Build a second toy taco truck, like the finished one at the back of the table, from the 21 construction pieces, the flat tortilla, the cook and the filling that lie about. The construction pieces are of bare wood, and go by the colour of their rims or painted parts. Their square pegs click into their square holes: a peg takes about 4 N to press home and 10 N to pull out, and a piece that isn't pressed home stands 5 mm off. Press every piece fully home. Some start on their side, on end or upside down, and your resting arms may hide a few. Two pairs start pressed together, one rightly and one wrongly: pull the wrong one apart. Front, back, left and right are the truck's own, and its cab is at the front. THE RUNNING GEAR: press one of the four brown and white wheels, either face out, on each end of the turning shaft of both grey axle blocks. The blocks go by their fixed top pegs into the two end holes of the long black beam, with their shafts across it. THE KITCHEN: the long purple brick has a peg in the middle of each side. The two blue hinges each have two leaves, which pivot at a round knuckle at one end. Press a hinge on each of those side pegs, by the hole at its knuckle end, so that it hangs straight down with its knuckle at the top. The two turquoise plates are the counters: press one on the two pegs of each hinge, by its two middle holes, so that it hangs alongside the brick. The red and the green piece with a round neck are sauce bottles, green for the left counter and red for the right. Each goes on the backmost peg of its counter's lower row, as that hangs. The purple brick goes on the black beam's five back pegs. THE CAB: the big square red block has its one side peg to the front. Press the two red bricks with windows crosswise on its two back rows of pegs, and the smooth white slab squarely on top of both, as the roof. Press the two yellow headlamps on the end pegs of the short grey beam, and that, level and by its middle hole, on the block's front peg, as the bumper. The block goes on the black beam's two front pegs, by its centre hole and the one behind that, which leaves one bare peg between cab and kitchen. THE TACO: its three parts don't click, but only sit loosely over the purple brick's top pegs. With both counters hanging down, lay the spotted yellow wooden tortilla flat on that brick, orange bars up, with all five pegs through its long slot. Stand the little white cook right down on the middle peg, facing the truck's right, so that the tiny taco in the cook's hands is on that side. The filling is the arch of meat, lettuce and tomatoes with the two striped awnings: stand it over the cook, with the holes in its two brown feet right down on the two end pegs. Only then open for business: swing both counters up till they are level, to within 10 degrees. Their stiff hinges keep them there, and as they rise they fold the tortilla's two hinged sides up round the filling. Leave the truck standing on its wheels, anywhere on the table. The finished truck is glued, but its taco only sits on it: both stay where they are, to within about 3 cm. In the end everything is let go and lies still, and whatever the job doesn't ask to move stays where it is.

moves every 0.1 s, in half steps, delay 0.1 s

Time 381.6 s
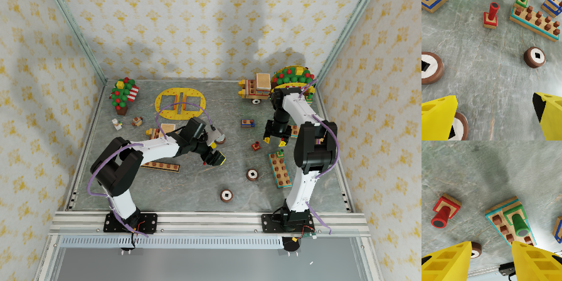C561 R570718368500597477592491462043 L512719358574567508541465416082

R460464530526560495500
R462468529524560496500
R462474529524562496500
R463476526523562497500
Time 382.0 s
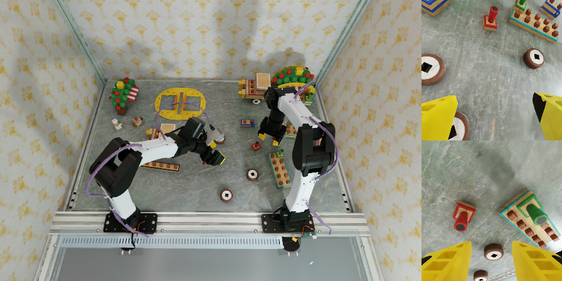C561 R565716370499599483580491440043 L512719358575566509540466415082

R463480525523562497500
R465484521522560495500
R471492519522560495500
R479496517522558495500
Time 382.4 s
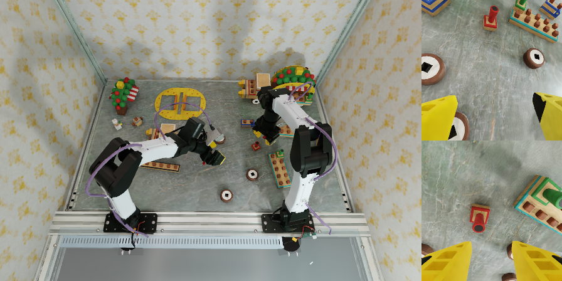C561 R559717372499599489562492422043 L512719358575566509540466415082

R488492518520548496500
R497490519518534497500
R501490519516520497500
R504494514514512498500
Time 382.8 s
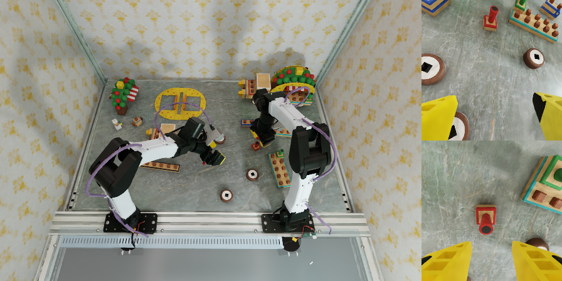C561 R556720373499600492546494411043 L512719358575566509540466415082

R505494511514508496500
R503494512514508496500
R504488514514506496500
R504484514514506498500
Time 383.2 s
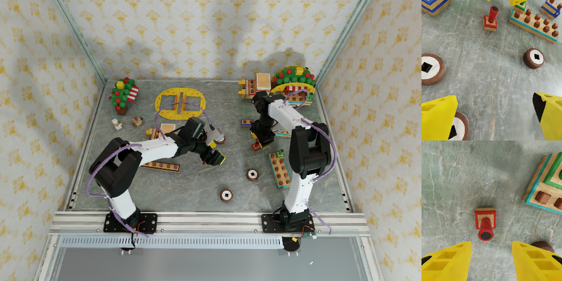C561 R556723373499600493544494410043 L512719358575566509540466415082

R504480514512506497500
R505480511512506497500
R505478511512506497500
R505478511512504497500
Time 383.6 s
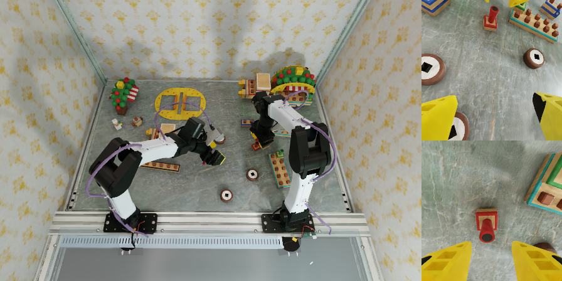C561 R556723373499600494544495410043 L512719358575566509540466415082

R504480509510504498500
R502484506506502500500
R502494504
hold
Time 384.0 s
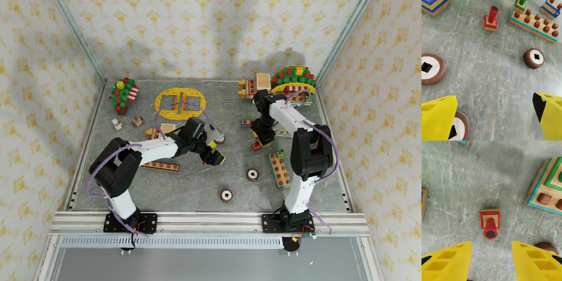C561 R557720374499600498542499409043 L512719358575566509540466415082

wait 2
R494520500
R491536499500498500500
R488546497500496500500
R490544496
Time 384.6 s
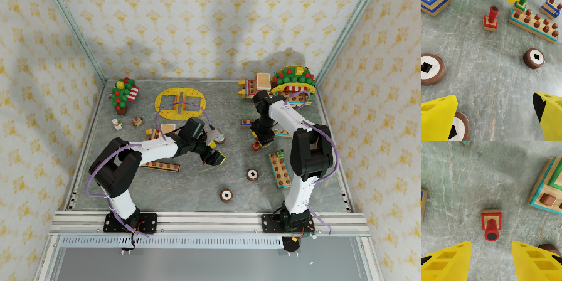C561 R556722374499600499542499409043 L512719358575566509540466415082

R492542501
R497538503
R498538501
R499540498
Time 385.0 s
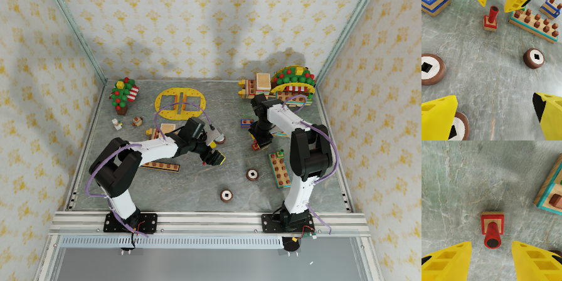C561 R555726374499600501543501410043 L512719358575566509540466415082

R498540496495498498500
R498542496493498499500
R500544496493498499500
R500542494492498497500
